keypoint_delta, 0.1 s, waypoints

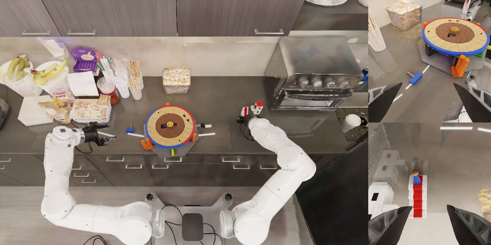R 362 1165 747, -8 66 75, -99 0 -10, 49. L -394 1060 581, 62 61 49, 61 0 -79, 77. Camera 1234, 0 86 51, 100 1 0

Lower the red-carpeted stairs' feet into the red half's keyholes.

R507504499506498502497499502 L500500499503501498497499505
